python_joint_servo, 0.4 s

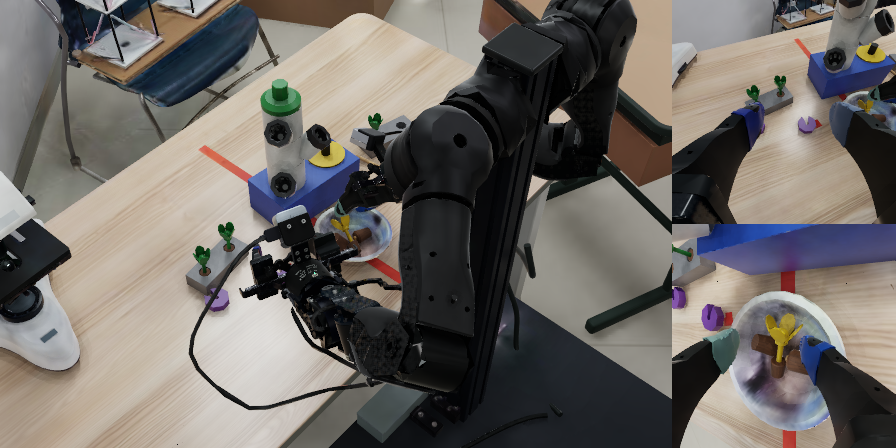R joints -3 12 -26 86 47 -15 -27, 269 -14 63, 50 45 -74, -1 -85 -53, 49. L joints 55 -53 -7 115 -37 -1 -21, 213 204 210, 88 -36 -31, -38 -92 0, 52. Camera -372 735 1126, 45 -50 -74, -74 -67 0
right.servo_j([-0.049, 0.208, -0.446, 1.504, 0.816, -0.260, -0.480])
right.gripper.move(0.049)
left.servo_j([0.956, -0.922, -0.121, 1.999, -0.641, -0.025, -0.369])
left.gripper.move(0.052)

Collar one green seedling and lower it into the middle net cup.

right.servo_j([-0.110, 0.268, -0.432, 1.702, 0.812, -0.360, -0.565])
